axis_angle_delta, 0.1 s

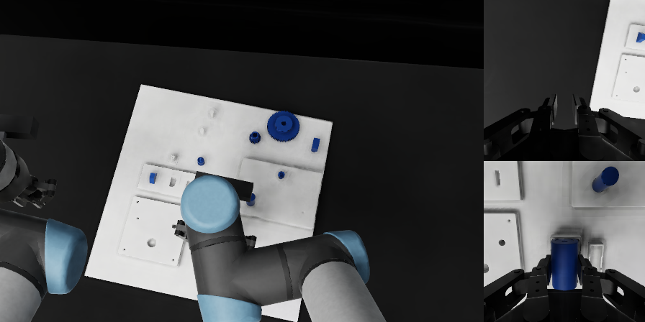R 441 15 44, 0 1 -100, -14 -99 -1, 30. L 470 311 165, 0 0 -100, 0 -100 0, 21. Camera 248 -43 1069, 32 2 -95, 8 -100 0

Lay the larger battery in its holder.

right position: -0.2 -0.1 -0.1; rotation: -0.28 0.96 0.03 0.1; gripper: 4.5
left position: 0.0 0.0 0.0; rotation: -0.15 -0.89 -0.43 0.1
